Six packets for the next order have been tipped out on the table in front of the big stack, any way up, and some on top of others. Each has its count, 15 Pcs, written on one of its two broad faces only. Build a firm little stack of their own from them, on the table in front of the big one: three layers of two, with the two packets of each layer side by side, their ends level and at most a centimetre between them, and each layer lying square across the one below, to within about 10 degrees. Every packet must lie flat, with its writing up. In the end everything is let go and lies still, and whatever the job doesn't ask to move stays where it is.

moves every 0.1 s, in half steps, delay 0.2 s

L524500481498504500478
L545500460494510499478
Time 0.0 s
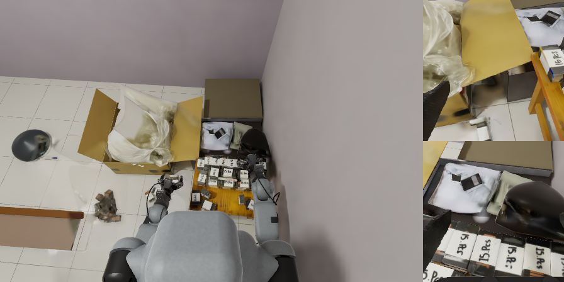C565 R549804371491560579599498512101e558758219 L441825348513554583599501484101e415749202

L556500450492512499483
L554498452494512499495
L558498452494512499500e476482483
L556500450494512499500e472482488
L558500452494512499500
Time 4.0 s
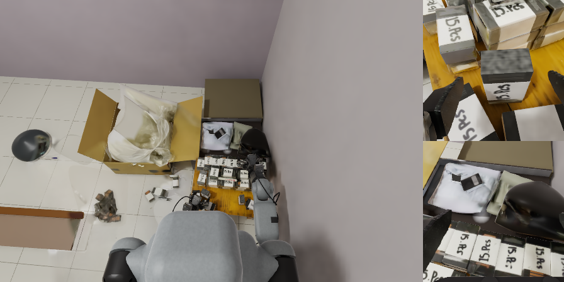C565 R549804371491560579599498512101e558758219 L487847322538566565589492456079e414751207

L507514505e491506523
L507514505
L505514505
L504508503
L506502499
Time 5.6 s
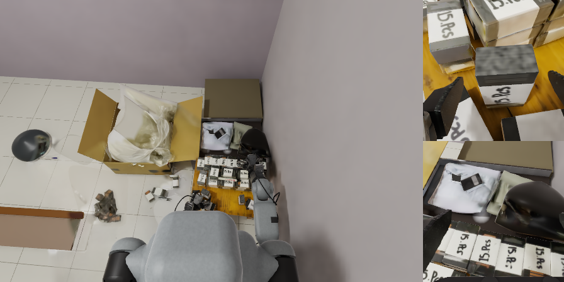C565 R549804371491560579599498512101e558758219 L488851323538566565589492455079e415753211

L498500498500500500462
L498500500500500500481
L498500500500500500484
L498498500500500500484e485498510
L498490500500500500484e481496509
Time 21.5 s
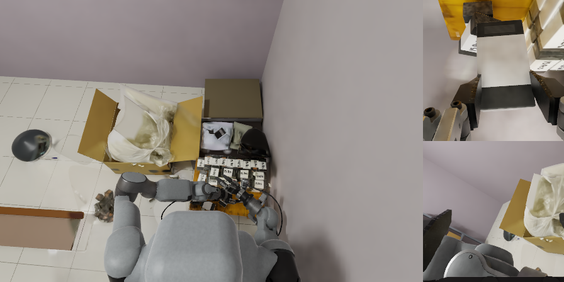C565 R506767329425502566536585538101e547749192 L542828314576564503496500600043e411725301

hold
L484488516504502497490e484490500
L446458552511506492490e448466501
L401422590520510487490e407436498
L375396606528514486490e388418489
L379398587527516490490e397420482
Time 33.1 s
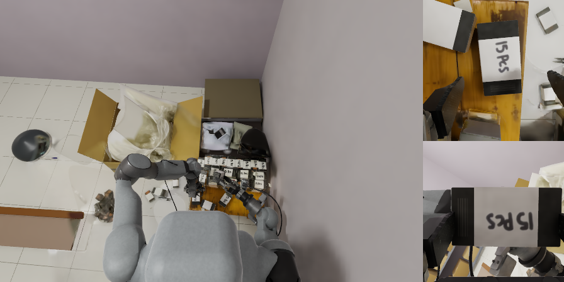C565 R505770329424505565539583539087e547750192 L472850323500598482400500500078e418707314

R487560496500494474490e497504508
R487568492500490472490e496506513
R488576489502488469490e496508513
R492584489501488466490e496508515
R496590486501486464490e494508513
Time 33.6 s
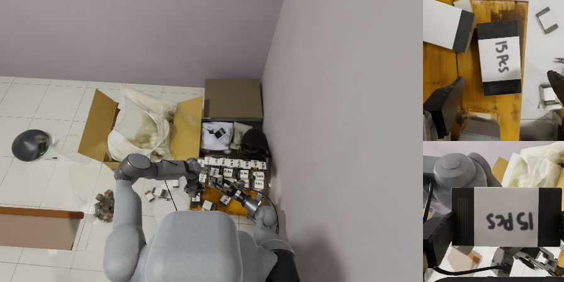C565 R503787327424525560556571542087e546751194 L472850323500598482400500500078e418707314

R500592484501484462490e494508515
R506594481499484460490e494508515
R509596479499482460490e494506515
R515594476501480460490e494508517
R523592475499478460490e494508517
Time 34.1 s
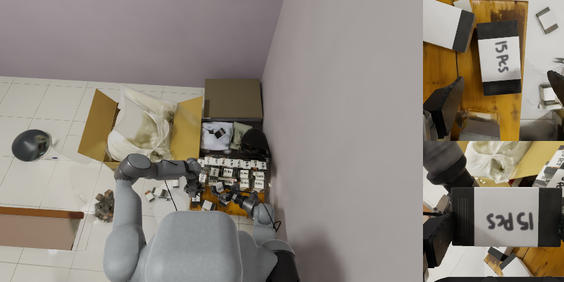C565 R505813322431553550572546551087e545753198 L472850323500598483400500500078e418707314

R527588472497478460490e494508517
R533582475497478460490e494508517
R535578473497478462490e496506515
R539570475497478466490e496506515
R539564473496478468490e496506515
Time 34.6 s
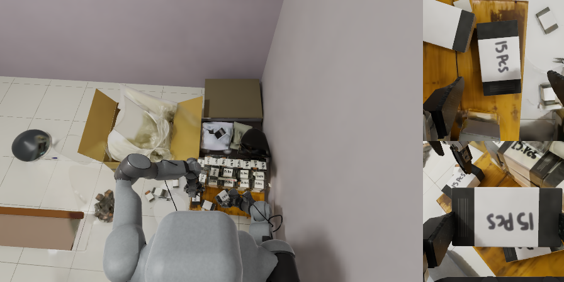C565 R515836315448577536574519565087e544754202 L472850323500598483400500500078e418707314

R541556476496480468490e494506515
R538546479496482472490e496504513
R534538481495482476490e496504513
R530532484495484478490e498504512
R523522491496488484490e497504508
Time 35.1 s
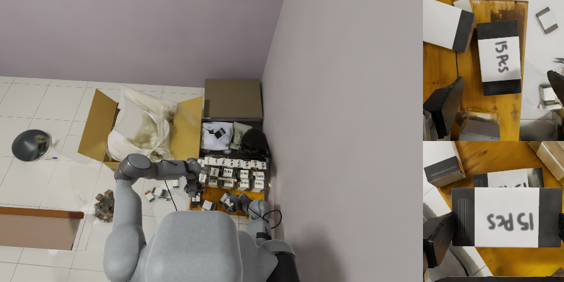C565 R527850308466591525564503577087e543755204 L472850323500598483400500500078e418707314

R515516492497492490490e497502506
R510508497499496494490e496502503
R502504498e498500500
hold
hold
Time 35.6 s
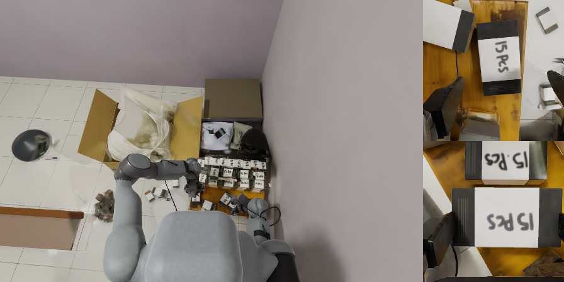C565 R532853307473594521559499581087e543756207 L472850323500598482400500500078e418707314

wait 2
R494520503e499504510
R489558512e498508527
R483568512e496510533
R488540504e499506520
R494510501
R499500504
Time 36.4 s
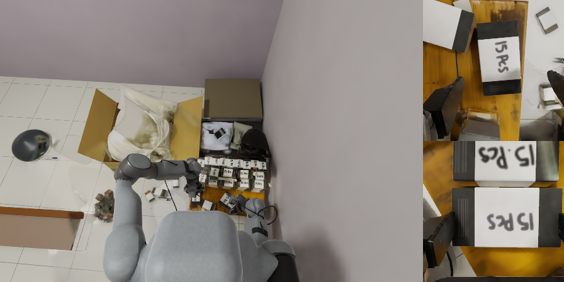C565 R530863308473594521559499581087e543757210 L472850323500598482400500500078e418707314

R499498504
hold
hold
R500498502502500502514
R500500502502500502514
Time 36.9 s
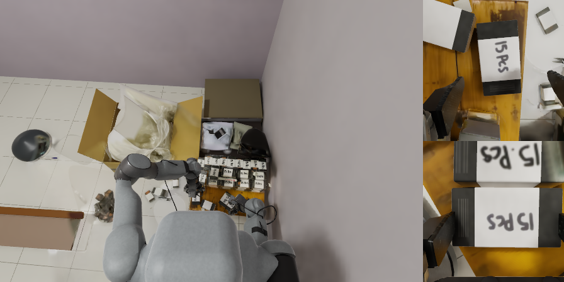C565 R530863308473594521559499581087e543757211 L472850323500598482400500500078e418707314

R504502499500500500512
hold
hold
hold
hold
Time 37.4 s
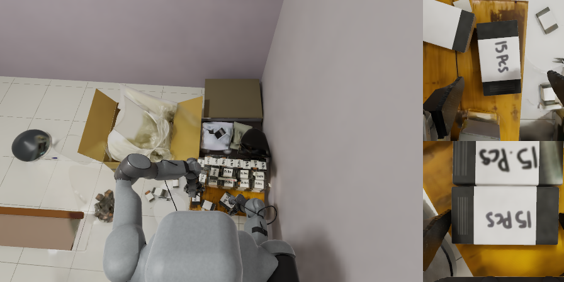C565 R530863309472594522559499581100e545757209 L472850323500598482400500500078e418707314

R504456497
R505412495
R507384505e551486461
R501378506e570486466
R497424504
R491470505
R494498497
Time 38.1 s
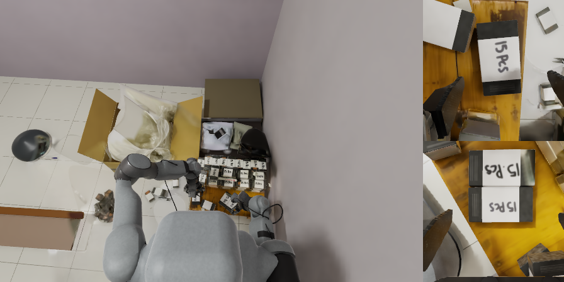C565 R531841309473594522559498581100e551755204 L472850323500598482400500500078e418707314

R497500496
hold
hold
hold
hold
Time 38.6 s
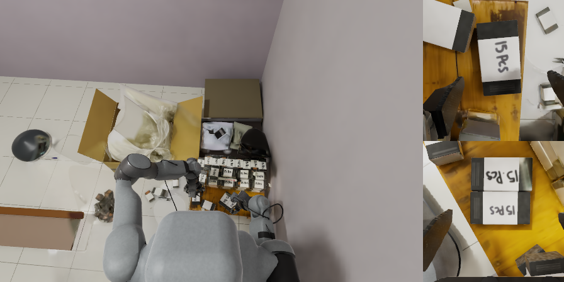C565 R530840308472594522559498581100e552755203 L472850323500598482400500500078e418707314

R502500500502498498500e500500500
R508504503505490491500e496500499
R519508506510480483500e494500499
R525508509513470478500e490500497
R529508508514462472500e485500496
R533508506514456468500e483500496
R529506502512450466500e483500494
R532504500507448465500e483498496
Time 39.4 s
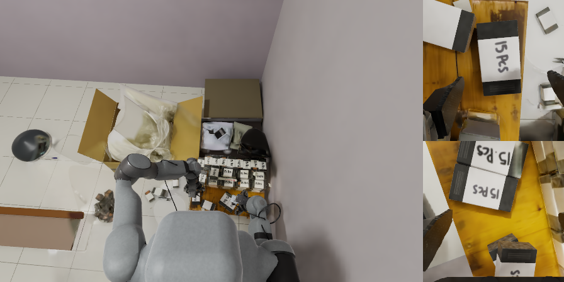C565 R538843310487596526529478593100e550754203 L472850323500598482400500500078e418707314

R530502498506448467500e483498496
R529500494502448467500e483498494
R527500490500450468500e483498494
R523498491498456472500e485498494
R519498489495464478500e487498496
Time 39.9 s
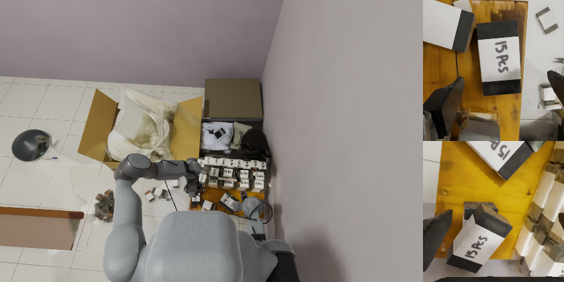C565 R548843309505596528475474593100e546754201 L472850323500598482400500500078e418707314

R515498492496474482500e490500499
R508498497497486490500e494500499
R500498498500494498500e496500499
hold
hold
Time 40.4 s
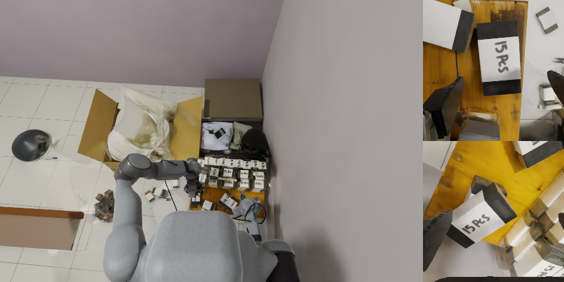C565 R551843307512596527454481587100e544754201 L472850323500598482400500500078e418707314

hold
hold
R506500503501496496500e498500500
R519502506505488489500e501498494
R531502506508478481500e506494485
R539504503507470475500e511490476
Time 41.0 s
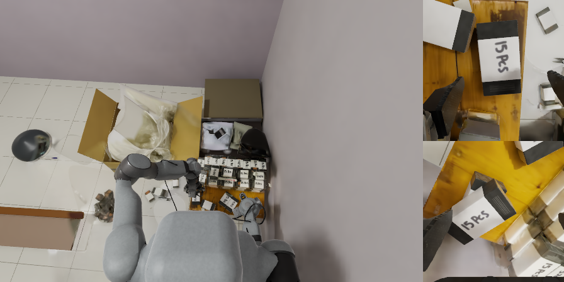C565 R553842308514595529450481585100e544753199 L472850323500598482400500500078e418707314

R536504499506462473500e512486472
R527506494504456473500e512484470
R518510485499456474500e512484470
R508512481497460478500e513486474
R500510482496468486500e509488479
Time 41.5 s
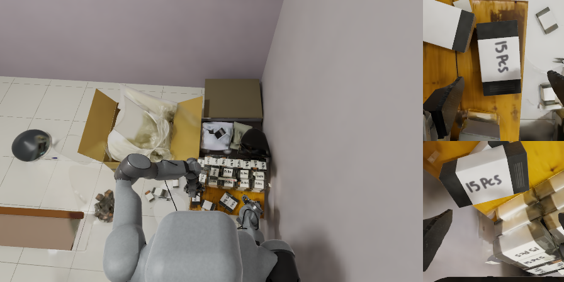C565 R562842309524588541421493561100e546750194 L472850323500598482400500500078e418707314

R498510482495480493500e506492487
R501504494497492496500e503496496
hold
hold
hold
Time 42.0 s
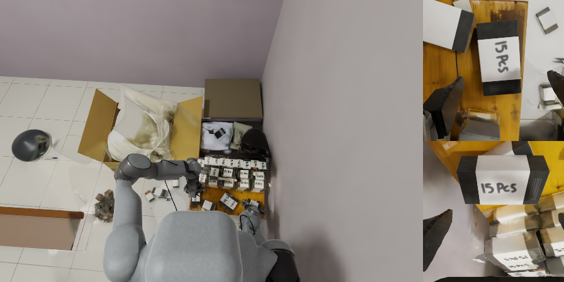C565 R562843307524587544412500548100e548749191 L472850323500598482400500500078e419707314

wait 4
L502520500
L502534500
L503536496
L502530498500498500500
L502524500e502528486
L502520498e500528486
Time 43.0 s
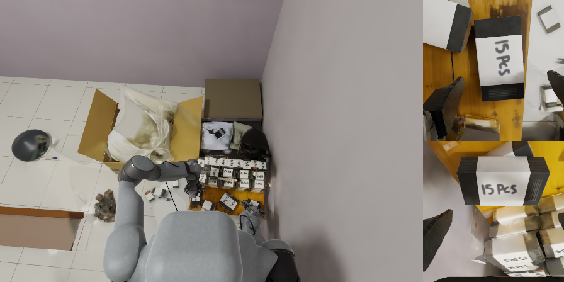C565 R562844307524587543412500548100e548749191 L472856323500598483400500500078e421711313

L507516495
L504514499
L506514501
L506514499
L506510497
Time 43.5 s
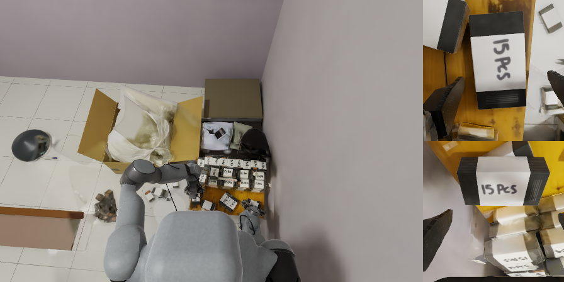C565 R562844307524587543412500548100e548749191 L471861323500599483400500499078e421716311

L506504497e497514490
L506500497e495510493
L506500497
hold
hold
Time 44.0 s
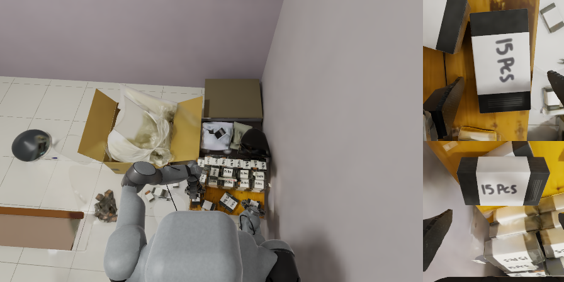C565 R562844307524587543412500548100e548749191 L472862323500599483400500499078e422718310

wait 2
L502498500500500500460
L502498500500500500460
L500498500500500500463
L502498500500500500482
L500498500500500500486
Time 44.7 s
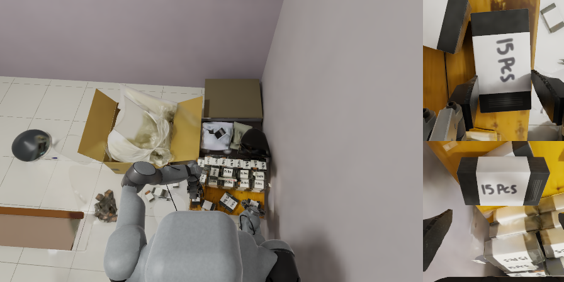C565 R562844307524587543412500548100e548749191 L472862323500599483400500499046e422718310

L500498500500500500486
L501490504500500500486e489504495
L501482506e483500496
L503466508
L503454508
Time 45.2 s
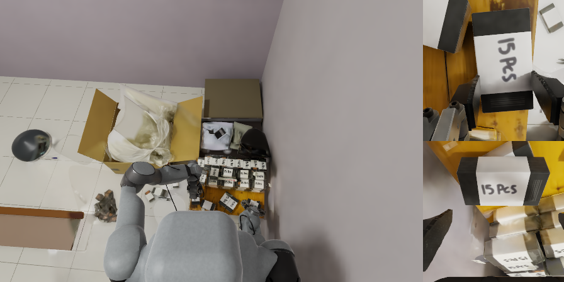C565 R562844307524587543412500548100e548749191 L472860324500599483400500499046e420717310

L523446509500484500490
L542446500502470500490
L563458486500466498490
L570468479500466498490
L573478476500466498490
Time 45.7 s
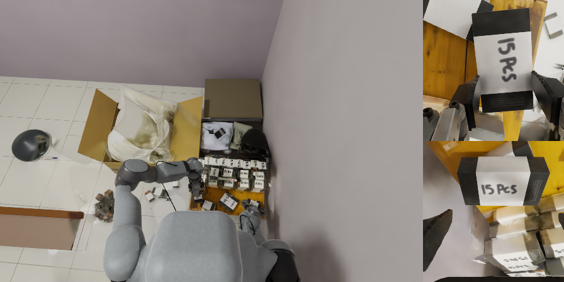C565 R562844307524587543412500548100e548749191 L478849323502599483402499481046e416714310

L576482468500468498490e506530485
L574486468500468498490e510536483
L578488467497466496490
L576492468498466498490
L575494470500466498490
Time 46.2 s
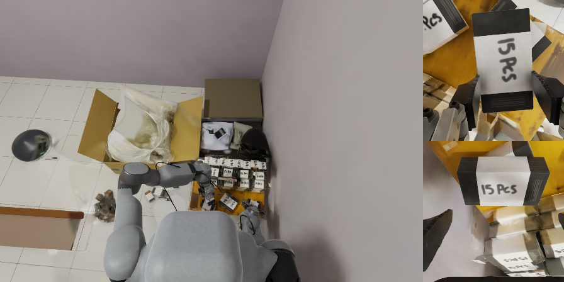C565 R562844307524587543412500548100e548749191 L495845318508599485413500451046e418719308

L547496475500480498490
L541500478498484498490
L542502484500480500490
L548502481500480498490e519534479
L530500484500488498490e509526481
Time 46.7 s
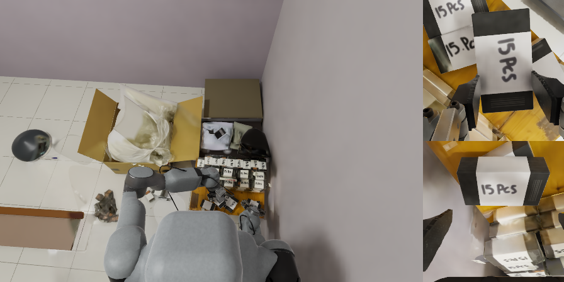C565 R562844307524587543412500548100e548749191 L508844313511599488426500432046e422724305

L522506487498488500490
L523508489500488500490
L523510489500490500490
L517510490498492500490
L515508494500492498490
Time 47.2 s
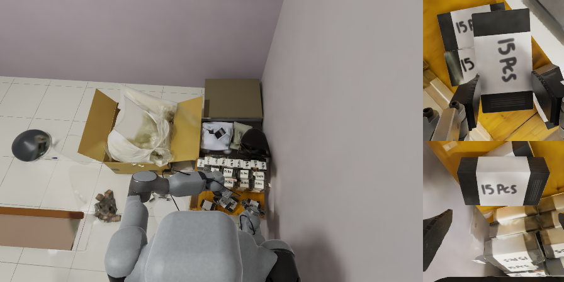C565 R562844307524587543412500548100e548749191 L513845311512599489434500425046e425729302

L514508496500492500490e506520481
L513508492500492500490e508522481
L515506492500492500490
L509504495
L506502497
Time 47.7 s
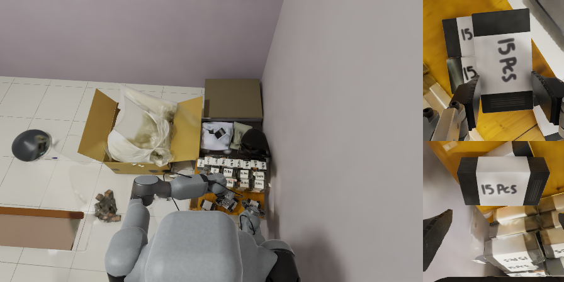C565 R562844307524587543412500548100e548749191 L517847309513599490440500420046e426733299

hold
hold
L502512500
L502520502
L500522500498502498490
L498520500
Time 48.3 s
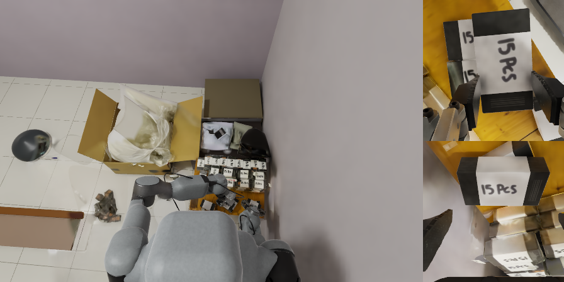C565 R562844307524587543412500548100e548749191 L518849309513599490440500420046e428734298

L498518500
L502516498
L501516496e506516485
L500516498e506516483
L501510496
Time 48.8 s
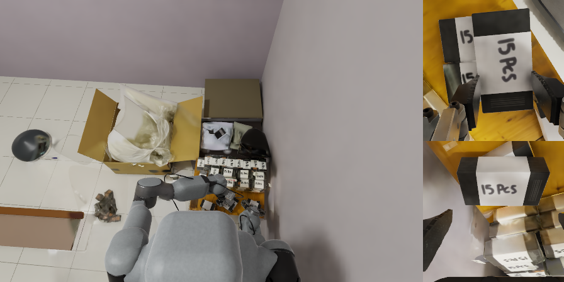C565 R562844307524587543412500548100e548749191 L517853310514599490439500421046e429736297

hold
hold
hold
hold
L500500498500502500540
L500500498500500500540
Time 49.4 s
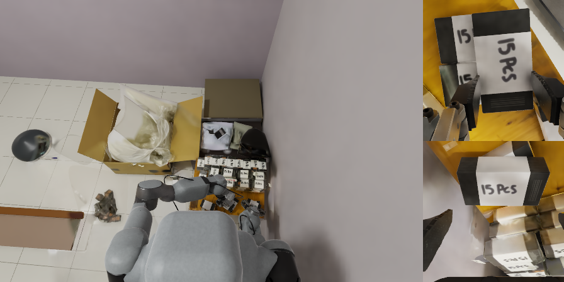C565 R562844307524587543412500548100e548749191 L517854309514598489440500420046e430737295

L500490500500500500540
L500480500500500500529
L498462502500500500517
L497448506502500500508
L483448506494496487500
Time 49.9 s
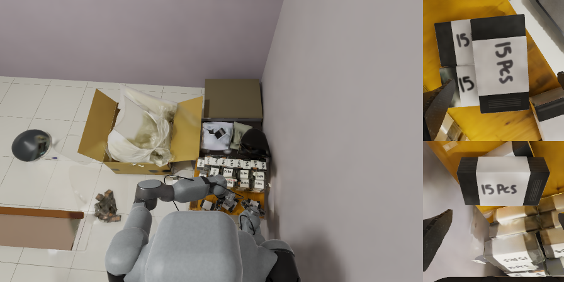C565 R562844307524587543412500548100e548749191 L517851308513598489439499420099e426737295

L468454504487490476500e410498474
L441476512486484474500e395502456
L443488500484486472500
L441500496484486472500
L438506502484486474500
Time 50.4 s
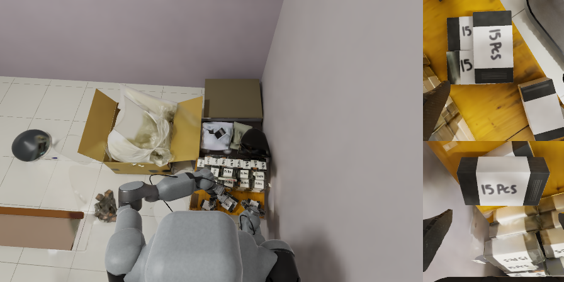C565 R562844307524587543412500548100e548749191 L509842309533593481445502416100e410735290

L434514501484486474500
L434518503484484474500
L454516502490490487500
L460518503493492491500
L474510501492492483500
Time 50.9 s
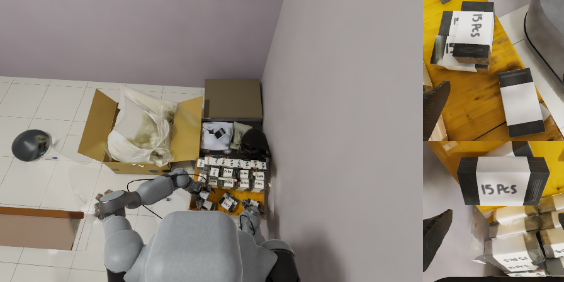C565 R562844307524587543412500548100e548749191 L495845309554580475455502411100e396735281

L458520502490490485500
L466518503493492493500
L480514503495494495500
L488512500495496491500
L486518498495496493500
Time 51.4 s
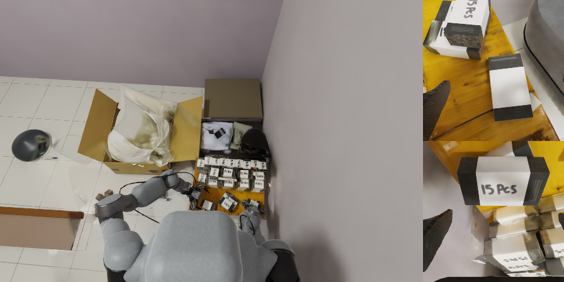C565 R562844307524587543412500548100e548749191 L491847309564572473460502408100e395736277

L486518500495494495500
L490514499495496493500
L490514499495496493500
L490514501495496495500
L492508501
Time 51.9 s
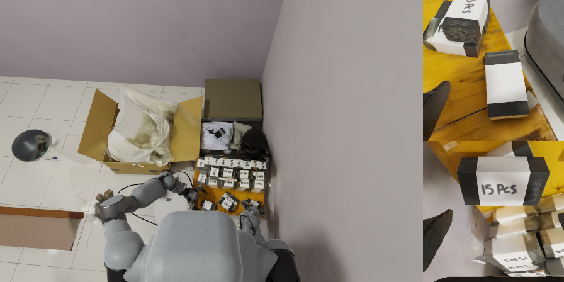C565 R562844307524587543412500548100e548749191 L488850308570566472463501407100e397738276

L496504503
hold
hold
hold
R505524505e491506509
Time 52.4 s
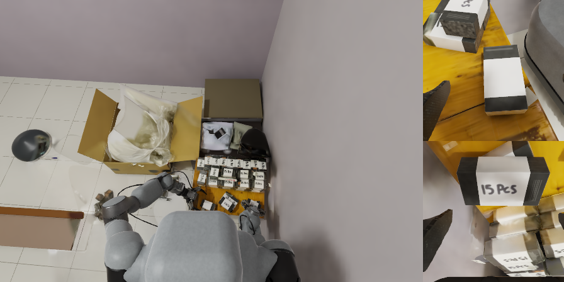C565 R562844307524587543412500548100e547749192 L487851308571565472464500407100e399739276

R512568515e476518531
R514582514e471520538
R508550503e483512522
R502516498
hold
hold
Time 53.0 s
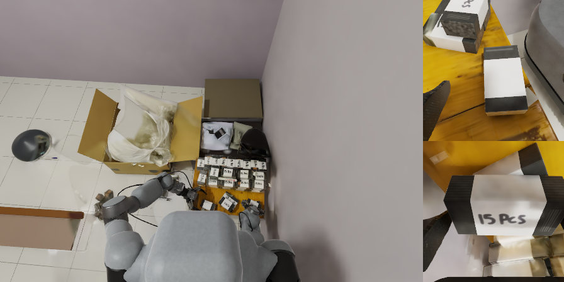C565 R564855309524587543412500548100e544752196 L487851308571564472464500407100e399739276

hold
R500498502502500500470
R500498502502500500470
R500500498500500500477
R500500498500500500483
R500500498500500500483
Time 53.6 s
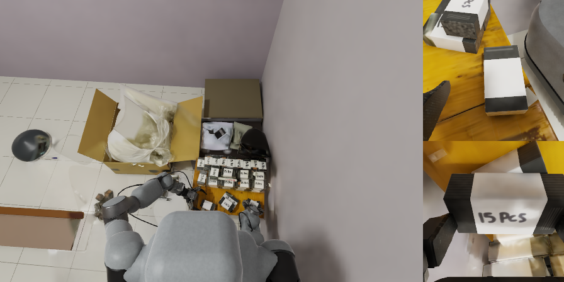C565 R564855310524587544412500548087e544751196 L487851308571564472464500407100e399739276

R500500498500500500483
R500486500
R500470500
R501446504e530492486
R503430506e542490482
R501450508
R497478506
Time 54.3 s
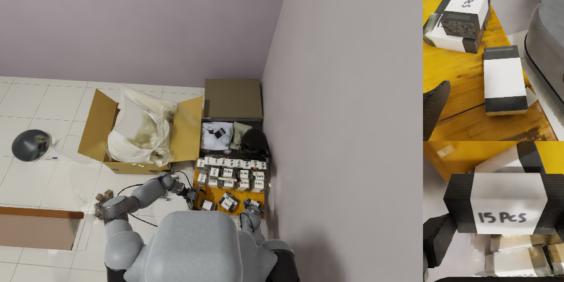C565 R565847308524587543412500548087e546750194 L487851308571564472464500407100e399739276

R498498500
hold
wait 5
R486500514500502500490e498506512
R447502539502506502490e497520537
R396506566504510503490e497532567
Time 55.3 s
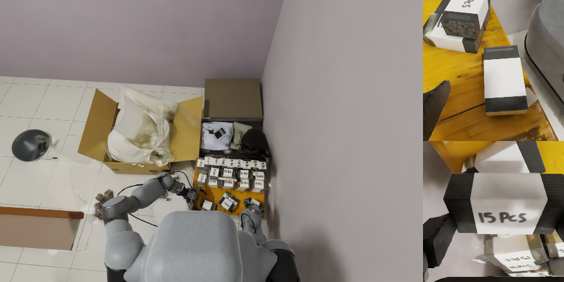C565 R564844309525587543413501549087e549751196 L487851308571564472464500407100e399739276

R364508571503512504490e496538587
R362504557500510502490e495536596
R387502533496508499490e497526583
R427502516496504499490e498516557
R469500508e500506526
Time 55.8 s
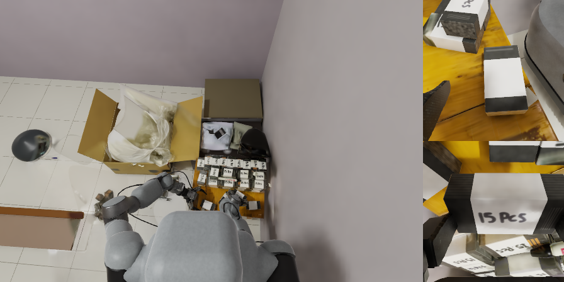C565 R537845322529587540419500559087e548757210 L487851308571564472464500407100e399739276

R494502501
hold
hold
hold
hold
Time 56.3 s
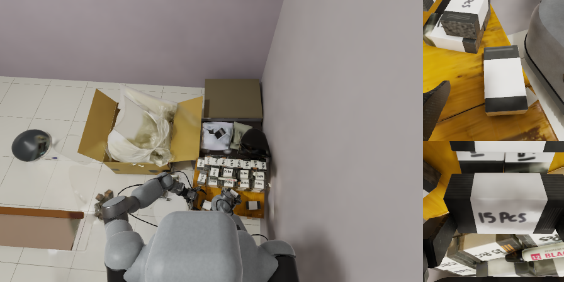C565 R533845323529587540419500559087e548759216 L487851308571564472464500407100e399739276

R496520497e499502506
R490556489e498502512
R490568485498498500490e498504514
R496542486e499502508
R498510498
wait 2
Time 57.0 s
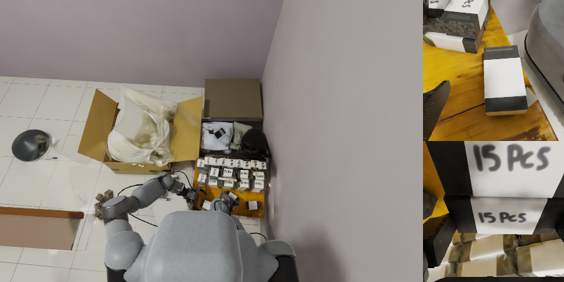C565 R531855321529587540419500558087e548759217 L487851308571564472464500407100e399739276

hold
hold
R498500500500500500514
R498500500500500500514
R498500500500500500512
R500500500500500500505
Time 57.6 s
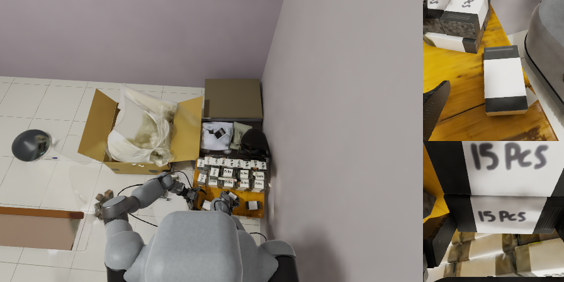C565 R531855321529587540419500558095e548759217 L487851308571564472464500407100e399739276

hold
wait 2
R500484498
R497468496
R497446494e536498501
R495432493e547498504
